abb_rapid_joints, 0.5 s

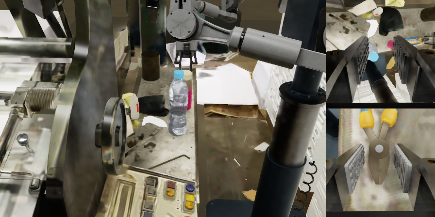R joints -85 62 98 -115 73 100 -56, 357 -310 19, 0 42 -91, 100 0 0, 34. L joints -12 89 -83 -75 -69 136 -77, 458 129 423, 10 -30 -95, -9 -95 29, 28. Camera 381 1021 699, 5 -84 -55, -100 -6 0
T_ROB_R: MoveAbsJ [-85.4,62.2,98.4,-115.1,73.1,99.9,-56.1], vmax, fine, tool0;
T_ROB_R: g_MoveTo 34.0;
T_ROB_L: MoveAbsJ [-12.2,89.1,-82.9,-74.7,-68.9,135.6,-77.2], vmax, fine, tool0;
T_ROB_L: g_MoveTo 27.7;

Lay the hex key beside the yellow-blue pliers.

T_ROB_R: MoveAbsJ [-85.4,58.4,101.0,-116.6,78.0,101.1,-54.2], vmax, fine, tool0;
T_ROB_R: g_MoveTo 41.7;
T_ROB_L: g_MoveTo 28.6;
